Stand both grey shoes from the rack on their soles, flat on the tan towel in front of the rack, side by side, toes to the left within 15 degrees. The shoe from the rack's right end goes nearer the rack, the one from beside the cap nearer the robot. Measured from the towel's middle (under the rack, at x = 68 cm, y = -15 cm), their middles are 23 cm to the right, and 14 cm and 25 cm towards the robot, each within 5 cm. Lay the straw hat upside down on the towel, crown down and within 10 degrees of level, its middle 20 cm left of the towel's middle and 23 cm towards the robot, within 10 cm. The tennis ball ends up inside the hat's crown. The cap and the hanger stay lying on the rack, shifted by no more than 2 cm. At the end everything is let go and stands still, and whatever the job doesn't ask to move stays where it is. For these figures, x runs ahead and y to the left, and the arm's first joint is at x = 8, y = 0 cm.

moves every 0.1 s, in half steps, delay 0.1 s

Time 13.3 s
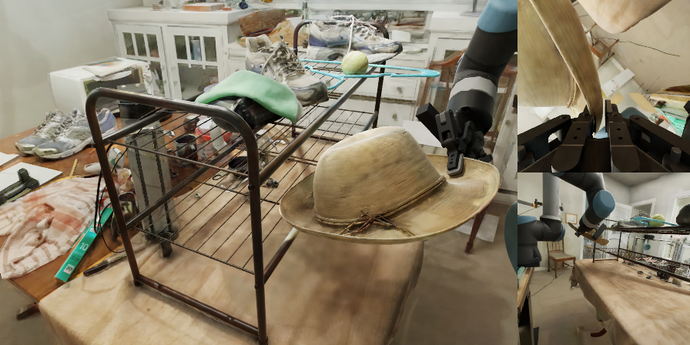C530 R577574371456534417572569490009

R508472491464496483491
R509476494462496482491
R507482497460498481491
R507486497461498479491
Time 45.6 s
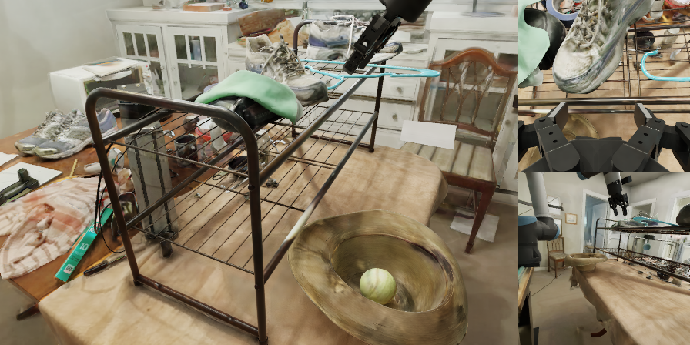C530 R543544424450585516547512587076

R547436735511500502500
R560448733512500500500
R570462720509502501500
R574474702509502501500
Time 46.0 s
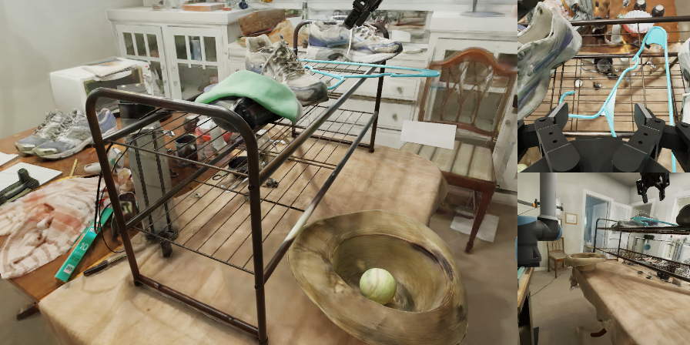C530 R552532466449583522547506588076

R578486680507502500500
R574496655508500498500
R565500624505500499500
R552506592
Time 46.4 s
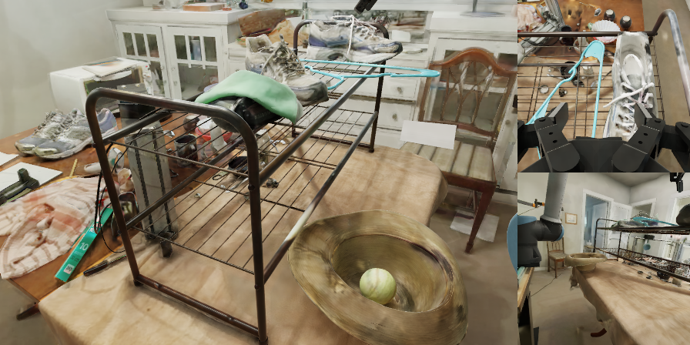C530 R565528497450582527548501588076

R532506555502500501500
R516506524
R504504505
R500506500
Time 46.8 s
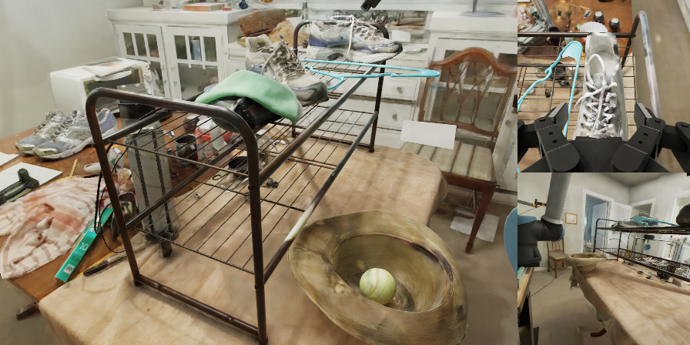C530 R571528507450582528548499588076

R500506500
R500504500
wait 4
R495510504500500500509
R490520505500500500509
R484528507501500498509
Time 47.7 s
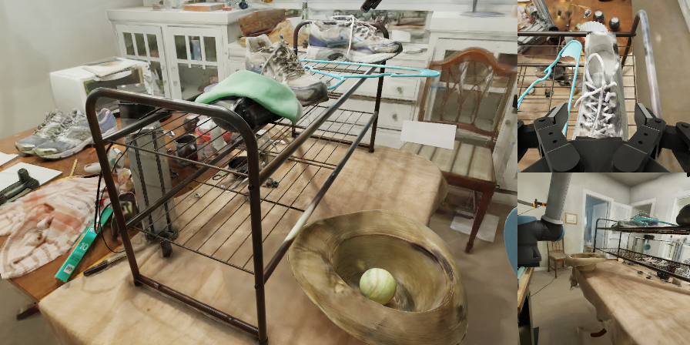C530 R571530507450582528548499588080

R482528506
R481526507
R481526507
R485518505
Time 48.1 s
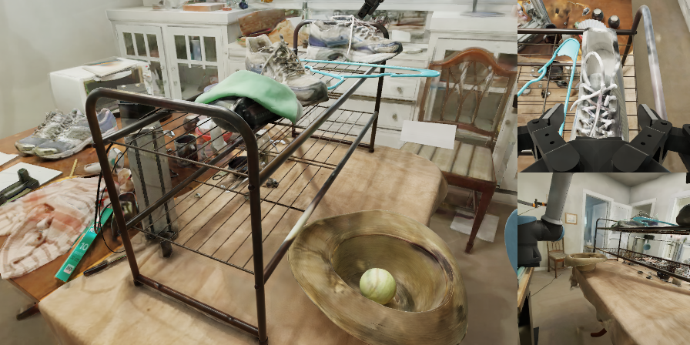C530 R568534509450582529548498588085

R486516503
R486516503
R486516503
R486516503
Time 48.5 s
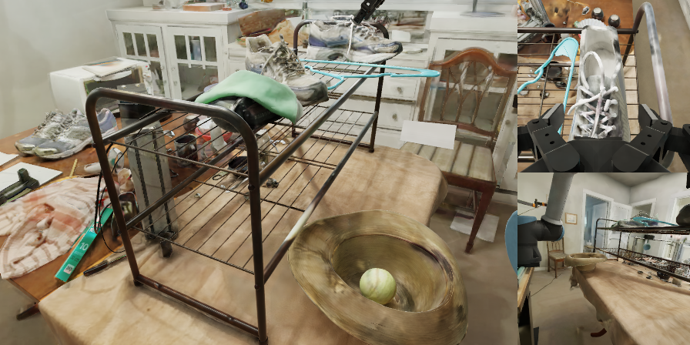C530 R567537510450582529548499588085

R486514503
R486516503
R487514502
R490512501
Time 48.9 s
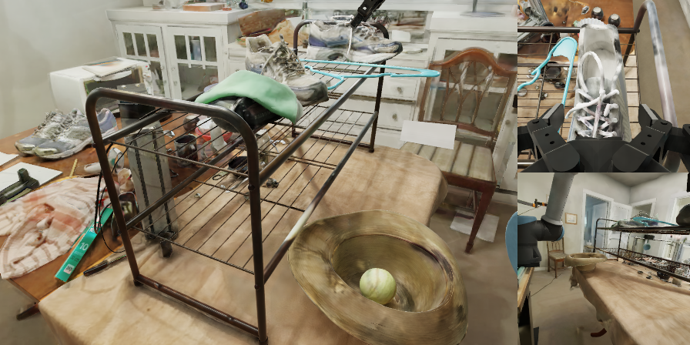C530 R565540511450582529548499588085

R490510501
R490510501
R490510501
R490510501
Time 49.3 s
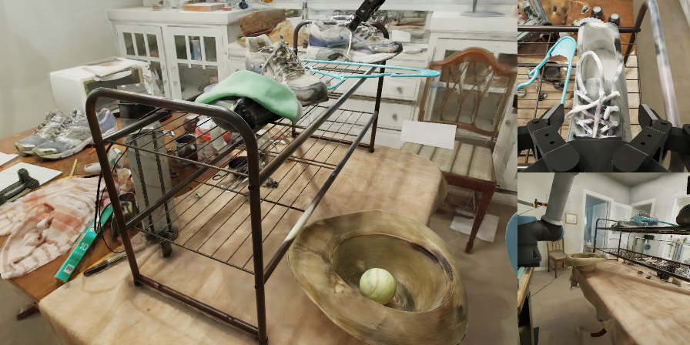C530 R564541511450582529548498588085

R490508501
R491506499
R491506499
R493506500
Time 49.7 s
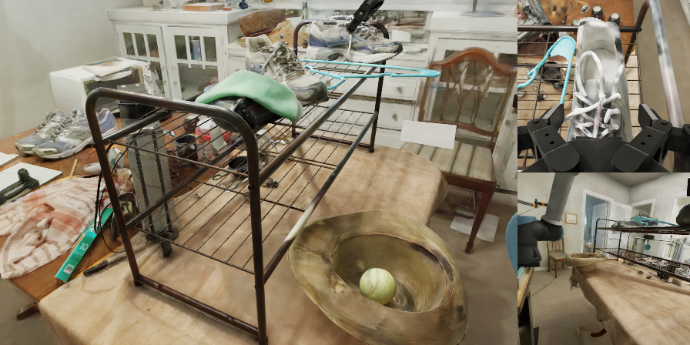C530 R564543511450582529548499588085

R493506500
R493506500
R491506499
R491506499
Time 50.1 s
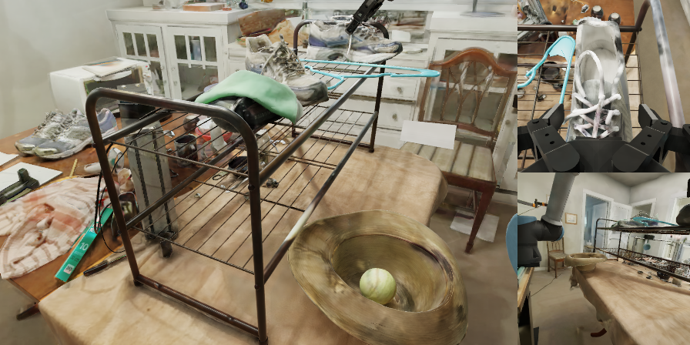C530 R563543512450582529548499588085

R491506499
R493506500
R493506500
R493506500
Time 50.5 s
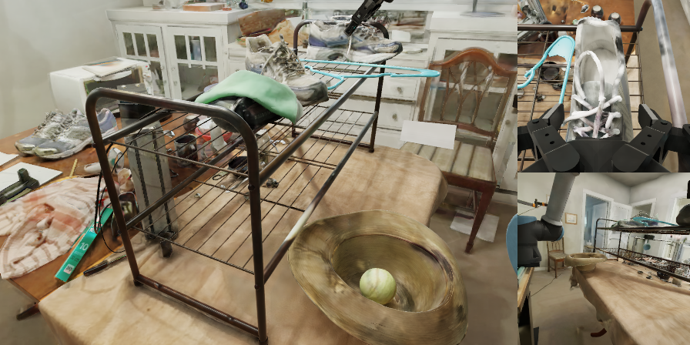C530 R563544512450582529548499588085

R491506499
R494504499
R495502497
R495502497
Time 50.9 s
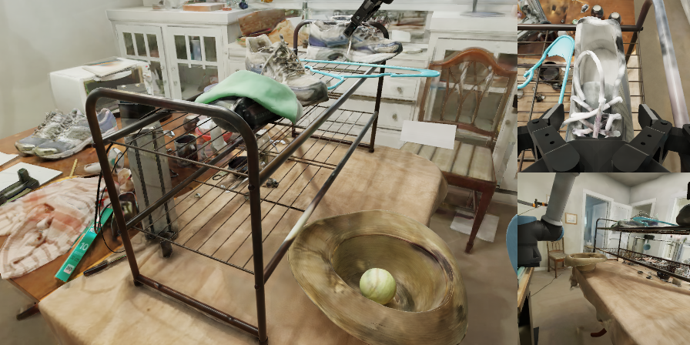C530 R562545512450582529548499588085

R495500497
R496500500
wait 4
R500496500501500498460
R500496500501500498460
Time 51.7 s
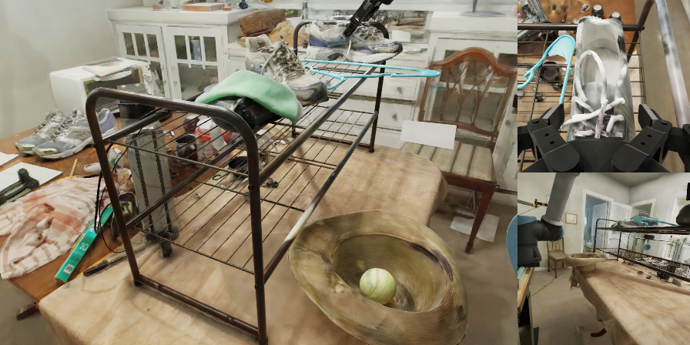C530 R562545512450582528548499588084

R500496500501500498460
R498496499502500501460
R500498500502500501460
R500498500500500500460
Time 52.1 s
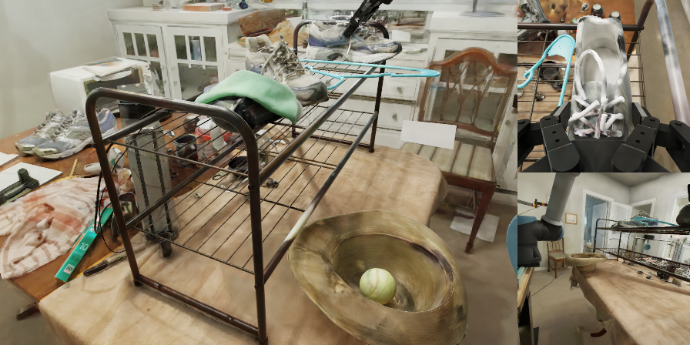C530 R561545512451582529548498588068

R500498500500500500460
hold
R500488500
R500476500
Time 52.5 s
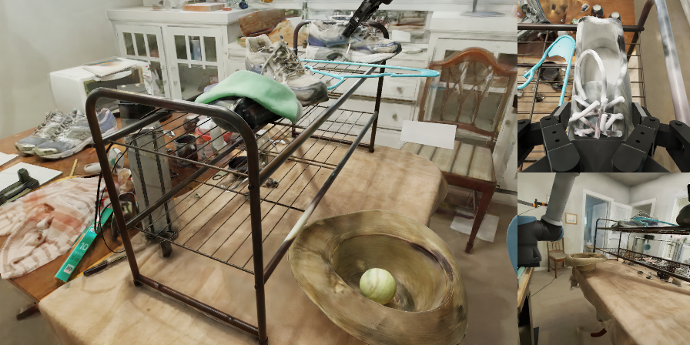C530 R561545512451582529548498588068

R500466500
R502464501
R502462501
R500462500
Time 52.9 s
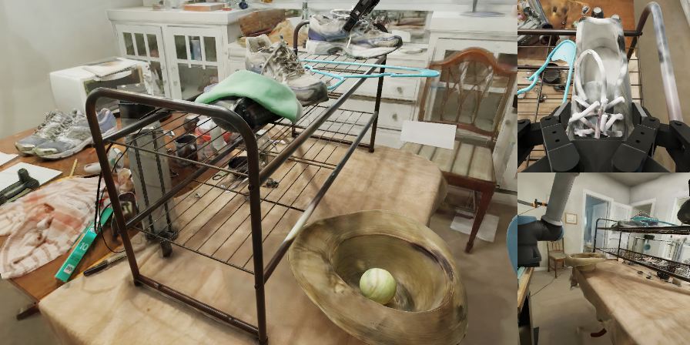C530 R561541512451582529548498588068

R500462500
R500462500
R500472500
R500482500
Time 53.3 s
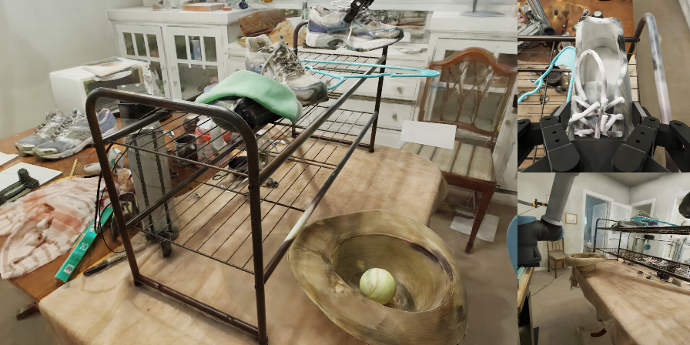C530 R561536512451582529548498588068

R501492498
R501492498
R500494500
hold
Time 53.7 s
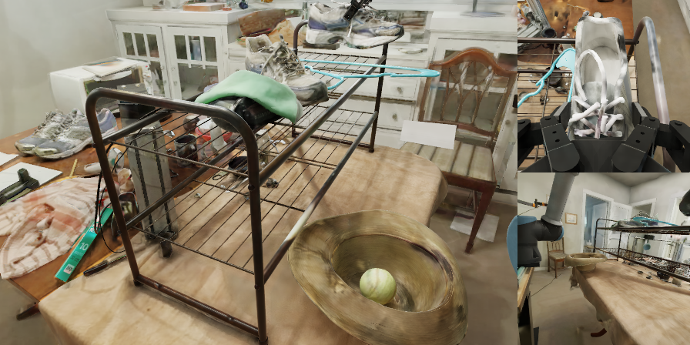C530 R561534512451582529548498588068

hold
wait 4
R505500496498502499490
R519496484498510496490
R541488464497520493490
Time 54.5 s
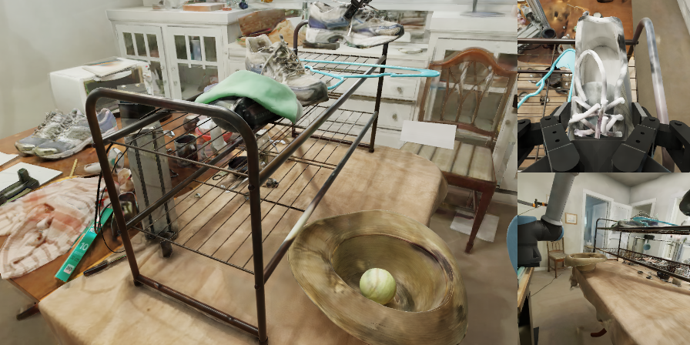C530 R562534512451582529549498587068

R564482441496534491490
R584478420496544488490
R598476400497554486490
R611480383498562487490
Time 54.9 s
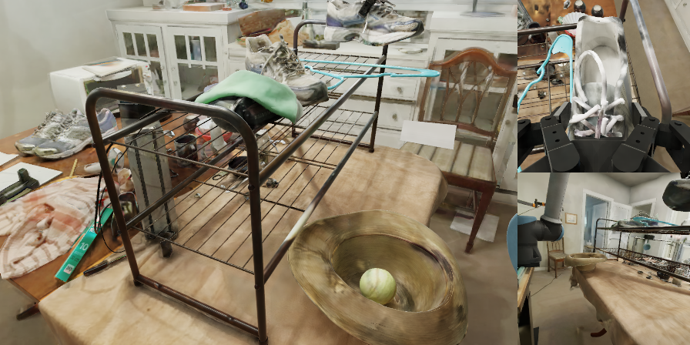C530 R573531501463586536566497575068

R620484364503568488490
R624494350505574489490
R625502340508576491490
R622512333511578493490
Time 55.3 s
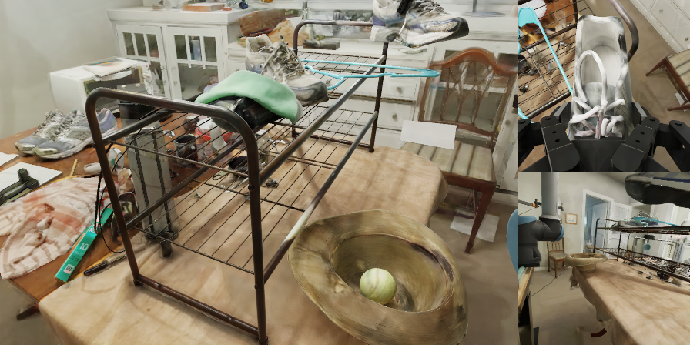C530 R593528476488587548591490541068

R617522330516578493490
R608532334518576494490
R598538342521570496490
R587542356521564496490
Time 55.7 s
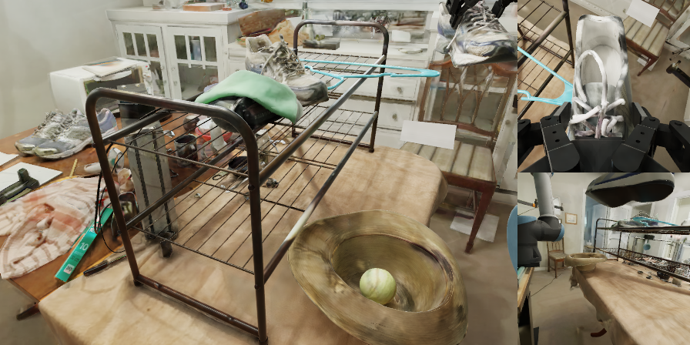C530 R613532446516582555599485494068

R572544373520556498490
R559540395517546499490
R543532421514534499490
R527522451510522499490
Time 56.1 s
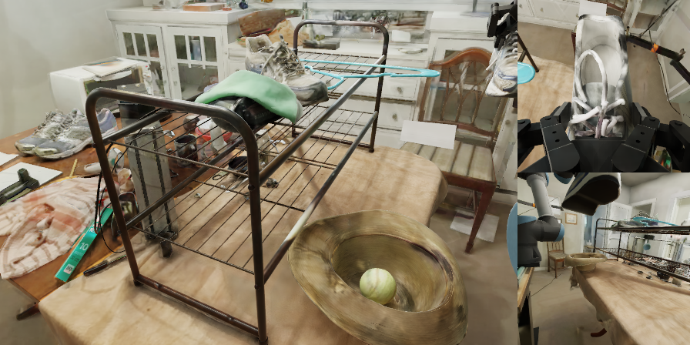C530 R626539424535575556591487460068

R513512478504510500490
R506504494
hold
hold
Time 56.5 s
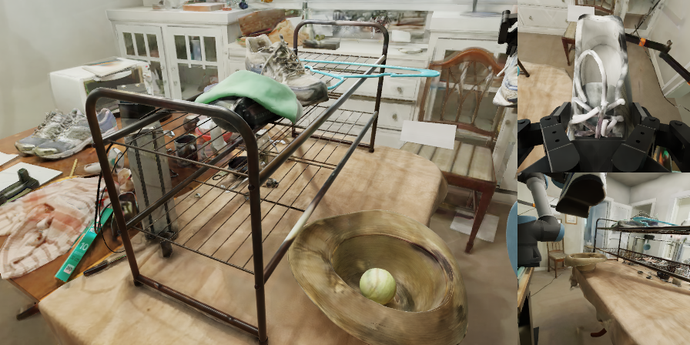C530 R628541420539573556588488454068

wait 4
R499506506
R490522524501500503490
R475544548500498507490
R459570571500498512490
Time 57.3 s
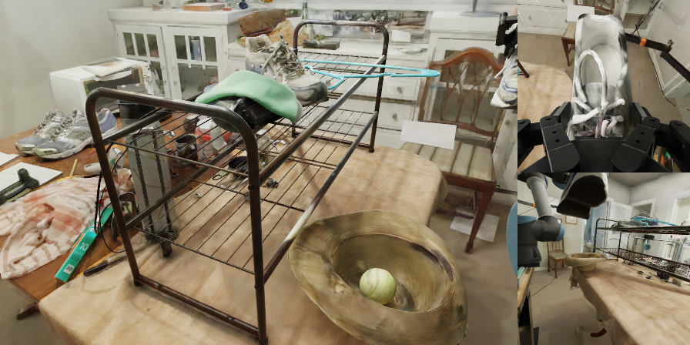C530 R627543423539573556588489454068

R444594585500496516490
R431618591500496519490
R418638586500496523490
R408654575498498522490
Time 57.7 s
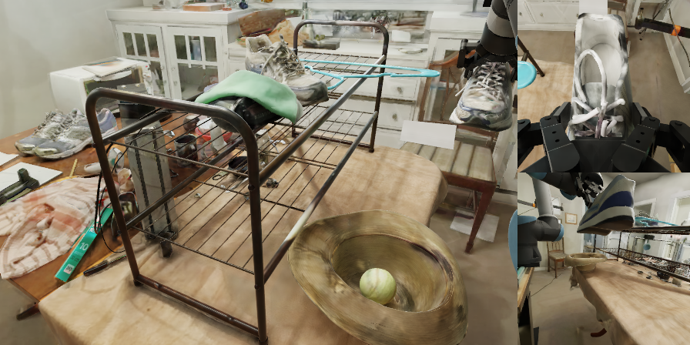C530 R618560438530576557589498455068

R401664559497498524490
R401666540496498521490
R403660521496498521490
R413646505496498519490
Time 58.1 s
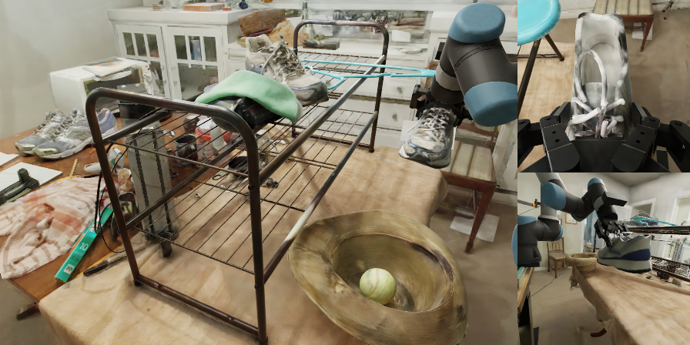C530 R601588448519580556589510456068

R426626495496498514490
R443598489495498511490
R462562489496498507490
R481528493
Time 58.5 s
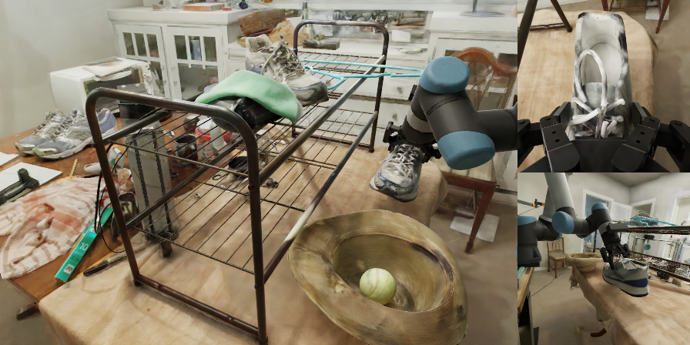C530 R589609448511583555589517457068

R492508498
R496502500
R496502500
R496502500
R496500500
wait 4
R497504510
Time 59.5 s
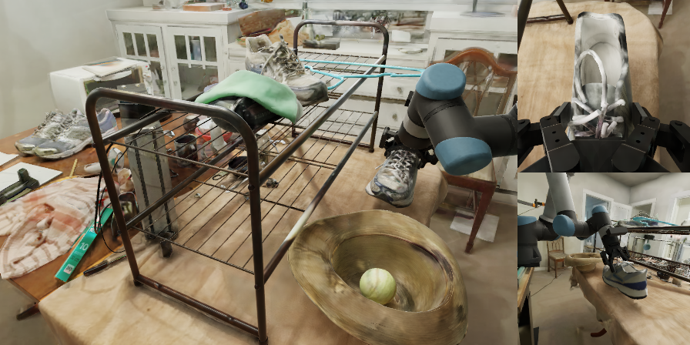C530 R588611447510584554589517457068

R495508520
R494512529
R494510529497500501490
R494512529
R494512529
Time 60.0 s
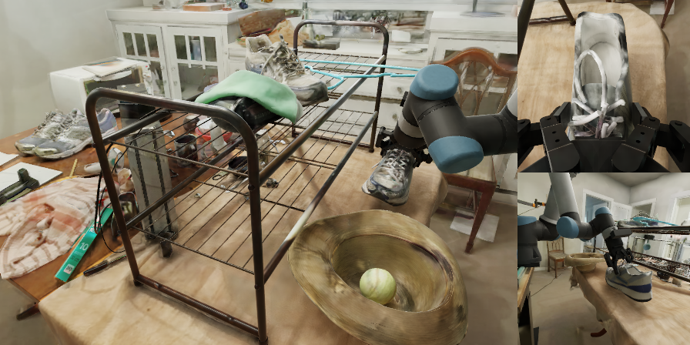C530 R587613452510584553589517457068

R494514529497500501490
R495512527
R496508519
R498508515
